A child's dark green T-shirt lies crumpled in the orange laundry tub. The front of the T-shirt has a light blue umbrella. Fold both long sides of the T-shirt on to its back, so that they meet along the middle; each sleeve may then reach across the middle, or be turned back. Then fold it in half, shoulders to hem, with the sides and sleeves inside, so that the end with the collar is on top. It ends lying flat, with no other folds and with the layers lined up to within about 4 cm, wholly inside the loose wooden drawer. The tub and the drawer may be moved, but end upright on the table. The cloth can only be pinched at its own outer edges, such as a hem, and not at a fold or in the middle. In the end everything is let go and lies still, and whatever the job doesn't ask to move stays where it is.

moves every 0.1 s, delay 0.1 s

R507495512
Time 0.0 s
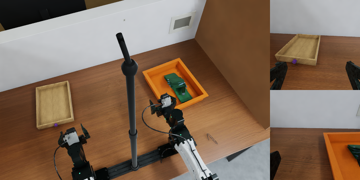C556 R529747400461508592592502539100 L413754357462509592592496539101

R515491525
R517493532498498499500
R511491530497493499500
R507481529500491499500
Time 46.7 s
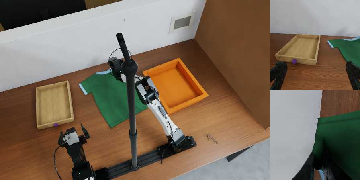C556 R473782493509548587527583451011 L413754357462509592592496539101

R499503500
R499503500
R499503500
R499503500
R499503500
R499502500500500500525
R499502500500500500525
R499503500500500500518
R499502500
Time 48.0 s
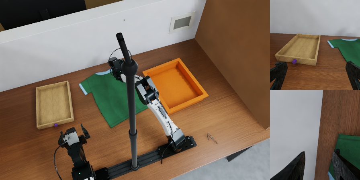C556 R473782493509548587526584452035 L413754357462509592592496539101

R503479483495490493500
R504474486495484491500
R502475488494480490500
R501482488493477489500
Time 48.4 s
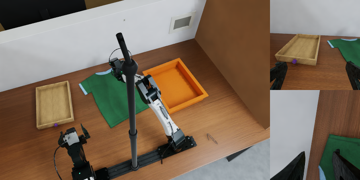C556 R475781488506553585537578449035 L413754357462509592592496539101

R503488488492476488500 L502504512494500497494
R503490488491476488500 L504508525489500495494
R501489487491476488500 L505515534482499492489
R500488486492476489500 L502508536482497492491
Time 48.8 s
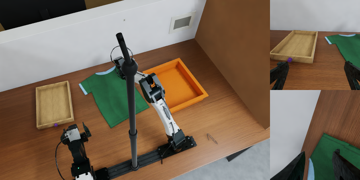C556 R478781484497561579555567450035 L415758362466520592594497535094

R498487489495480492500 L498496527490495495500
R499487489495481492500 L498493530492495495492
R501489487494480491500 L500495535490496493492
R501489489495483493500 L500493531492496494500
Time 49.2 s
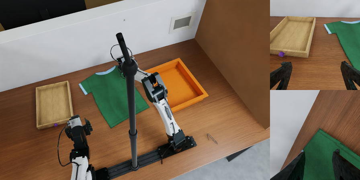C556 R480781481490568573570557456035 L417763371468541586593497536082

R501487489495482493496 L502496532491497494491
R502487487494481492500 L504498535489497493492
R500486489496483494500 L503495532493497494500
R500483491497482495500 L503497534492497494492
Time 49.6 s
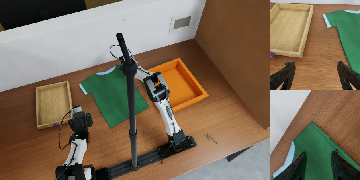C556 R482783478487575565581546463032 L418766381471557576593497538073

R501483489495481493500 L504499538489498493492
R500483491496484495500 L504497534492498494495
R498479494498482496500 L506497536492499493491
R497475495498481495500 L508500539489499492492
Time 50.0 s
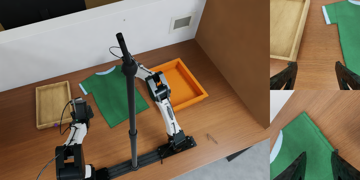C556 R485785473486582556589535471032 L419769389473570566592497540063

R496473497499483497500 L508499536492500493500
R496471499500482497500 L510500538492500492491
R498475496498481496500 L511502539489500491491
R497477496499484497500 L510501536492500493500
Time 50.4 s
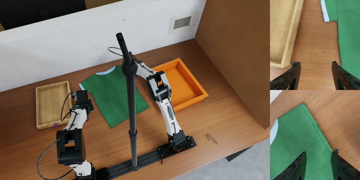C556 R487784470485587546595525484032 L420771400479583551591498542050

R497479497499483496500 L511503538491500492492
R498482494497481495500 L511504540488500491492
R497483497498483497500 L510503538492500492500
R499488497498483496500 L511506537492500492492
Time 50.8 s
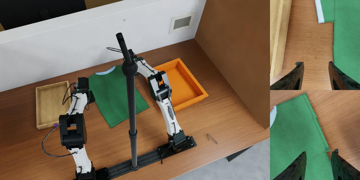C556 R488781468485590540598519495032 L422774409484591539591498542042

R501494493495482494500 L512505537489500491492
R499497494496484495500 L511505536492500492495
R498500496496484496495 L511507533493500493492
R499504494495486496495 L510505528493500493492
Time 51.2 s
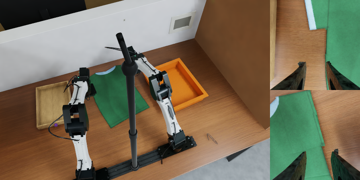C556 R490777467486593535599511508031 L424776419491596525590497542033

R499505495495487496500 L510505530494500494500
R499504496496488497500 L509506525495500495500
R498503497497490499500 L508505519497500496500
R500502495495488497500 L508504515499500497500
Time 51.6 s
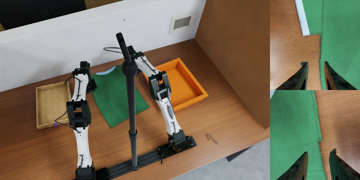C556 R491778465489595530598506518028 L425777426496599516590497543027

R501503493493487496500 L507503511499500497500
R500503494494486496500 L507503509
R500504495494485496500 L506505507
R500504494494484495500 L506505505
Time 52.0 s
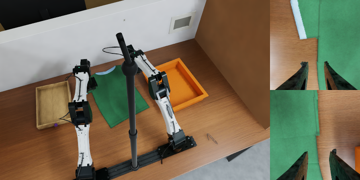C556 R493778463493597523596501528028 L425777429498599515590496543027

R501504494494484495500 L506504503
R500504496496488497500 L505504502
R498503499498492500500 L505504502
R497502499499495501500 L505504501
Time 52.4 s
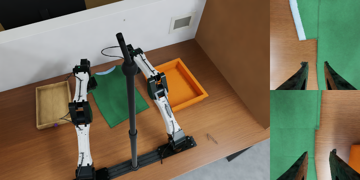C556 R494778461496598517592497540028 L425777429498599515590495543027

R497502498498497501500 L505504502
R498502498498498501500 L504503501
R497503498498498501500
R497504498
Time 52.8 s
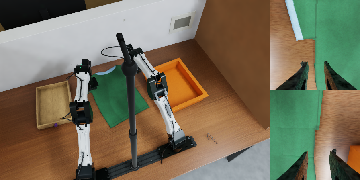C556 R494778461496598517591497542028 L427778429499599515590495543027

R498503498
R498501499
hold
hold
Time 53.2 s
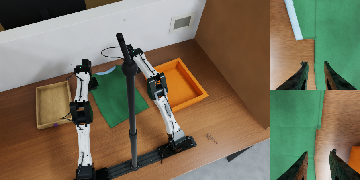C556 R494779461496599516590497543028 L427778429499599515590495543027

hold
hold
hold
R500508497498501499500 L500508500499500500500
R499516495496502499500 L501516499497500500500
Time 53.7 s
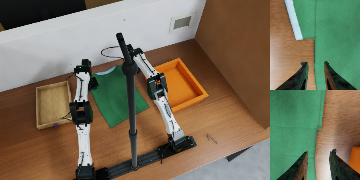C556 R494779461495599515590498543028 L427778429499599515590495543027

R499522493494503498500 L502522498496500500500
R498525492493504497500 L503527498495500500500
R498521493494505498500 L504525498496500500500
R497516496496505499500 L504522498497500500500
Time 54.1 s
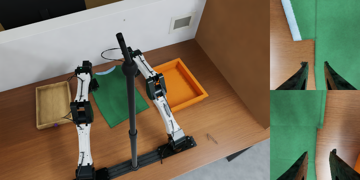C556 R494787459498600508591498541028 L427784429499599511590496543027

R496508497498504499500 L503517498
R495506497499503499500 L503516496496500500500
R495506496498503499500 L503516496496500500500
R495507495498502499500 L503517497497500500500
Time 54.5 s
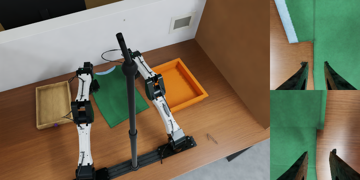C556 R495789459499600506592498539028 L428787429499599510590496543027

R495509496 L502513499
R494509496499502499500 L502511498
R495509494 L502511496
R495510494 L501509496
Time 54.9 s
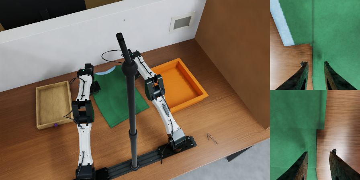C556 R495791458500600504592498538028 L428791429499600509590497543027

R495507495 L501505497
R496506495 L501502498
R496506494 L501502498
R496506494 L501502498
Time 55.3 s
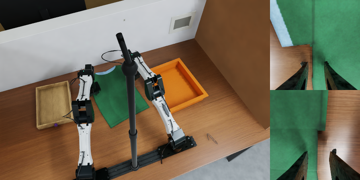C556 R494791458500600504593498538028 L428792429499600508590497543027

R496506494 L501502498
R497504495 L501501498
R499503497499500500473 L501500498499500500473
R501502498499500500473 L501500498499500500473
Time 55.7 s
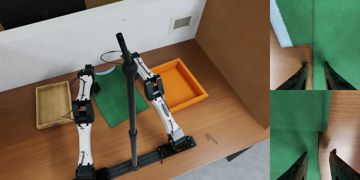C556 R493792457500600504593499537019 L429792429500600509590497543019

R503502498499500499490 L500502497498500500489
R502500499499500499490 L500502498498500500490
R502500499499500499490 L499502499499500500490
L499501502
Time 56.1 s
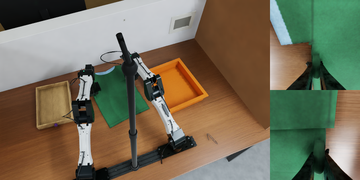C556 R493793457500600503593499537011 L429792428500600507590497543011

R501500502 L499501502
R501500502
R500500502
R501500502
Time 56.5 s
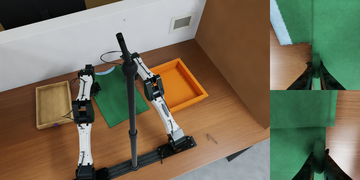C556 R493792457500600503593499537011 L429792428500600507590497543011

hold
hold
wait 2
R504500487 L502500488499500500490
R507500474499501500490 L505500476498501500490
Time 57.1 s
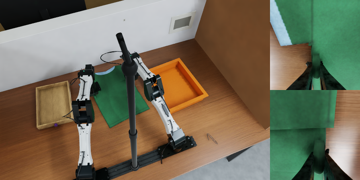C556 R493793458499600505593499537011 L429792429500600509590496543011

R512499458496501498490 L508499462496502500490
R512498452495501497490 L510498457495503500490
R509498452496500498490 L512498455495504500490
R508498453497501498490 L512497456496504500490
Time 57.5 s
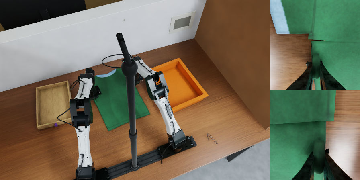C556 R496792447501600502593499537011 L431792420500600507590497543011

R509498453497501498490 L511497457496504500490
R510497454497501498490 L511497457496504500490
R510497454497501499490 L510496457497505500490
R510497455 L510496457497505500490
